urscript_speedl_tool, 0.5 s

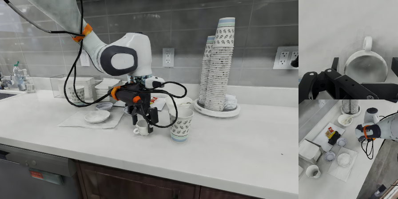R -34 314 515, 1 100 -2, -70 2 72, 87. Camera 343, -1 35 94, 100 2 0

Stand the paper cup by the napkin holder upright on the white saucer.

speedl(in_tool([-0.001, 0.000, -0.002, 0.00, 0.01, 0.00]), a=5)
rq_move(1)
